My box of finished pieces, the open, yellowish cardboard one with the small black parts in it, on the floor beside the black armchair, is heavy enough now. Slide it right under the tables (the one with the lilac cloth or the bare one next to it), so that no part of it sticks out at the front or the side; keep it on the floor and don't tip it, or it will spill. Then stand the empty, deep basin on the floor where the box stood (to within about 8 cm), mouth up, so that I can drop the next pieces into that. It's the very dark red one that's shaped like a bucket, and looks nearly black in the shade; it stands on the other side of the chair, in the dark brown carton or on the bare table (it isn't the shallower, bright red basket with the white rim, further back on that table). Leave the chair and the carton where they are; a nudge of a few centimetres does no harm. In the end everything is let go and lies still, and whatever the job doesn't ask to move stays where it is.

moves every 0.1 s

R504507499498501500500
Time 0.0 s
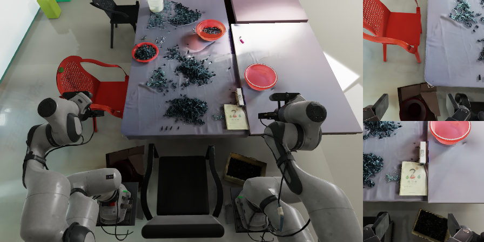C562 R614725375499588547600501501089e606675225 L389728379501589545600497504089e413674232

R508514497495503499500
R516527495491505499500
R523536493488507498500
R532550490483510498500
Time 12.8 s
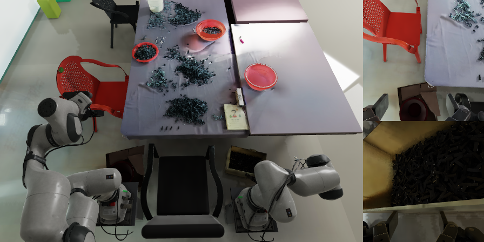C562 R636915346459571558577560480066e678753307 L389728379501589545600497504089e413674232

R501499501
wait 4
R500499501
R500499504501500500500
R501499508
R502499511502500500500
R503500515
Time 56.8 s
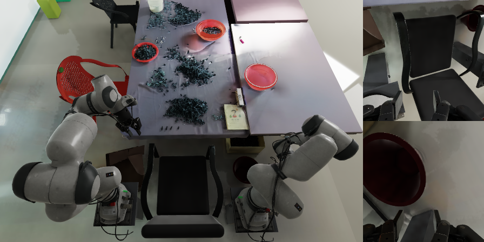C562 R658875336463592488580525445050e662702336 L441752361533586461593463497052e417650276

hold
hold
hold
hold
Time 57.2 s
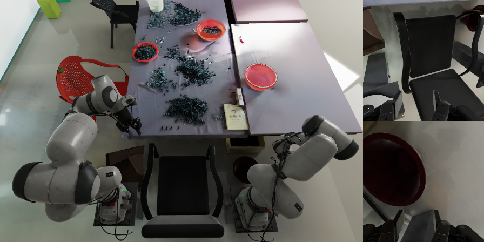C562 R658875336463592488580525445050e662702336 L441752361533586461593463497052e417650276

hold
hold
hold
hold
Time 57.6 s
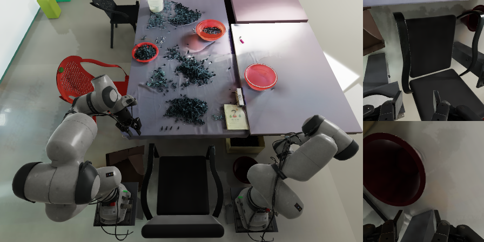C562 R658875336463592488580525445050e662702336 L441752361533586461593463497052e417650276

hold
hold
hold
hold
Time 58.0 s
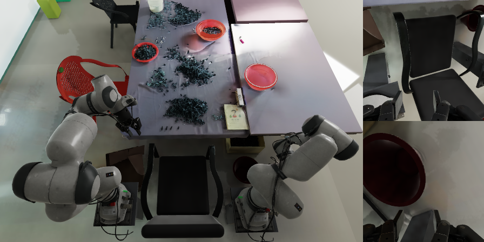C562 R658875336463592488580525445050e662702336 L441752361533586461593463497052e417650276

done
